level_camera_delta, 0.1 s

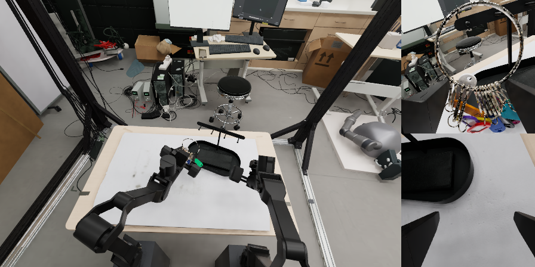R 224 715 363, -9 82 56, 92 28 -26, 85. L -41 675 475, 39 21 90, 85 28 -44, 61. Camera 833, 2 75 66, 100 -3 0

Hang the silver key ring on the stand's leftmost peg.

R500500500500500500501 L518495541514498485459
